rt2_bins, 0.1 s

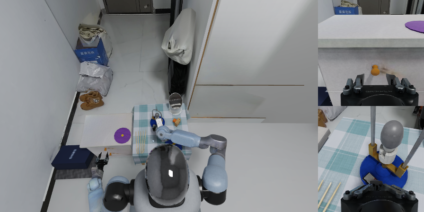R 545 33 33, 57 16 -81, 26 -97 -1, 0. L 371 484 -74, 91 0 -42, 1 -100 0, 51. Camera -81 20 1327, 54 -1 -84, -5 -100 -2

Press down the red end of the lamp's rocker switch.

0 128 128 132 128 128 128 255 133 128 126 128 128 128 132
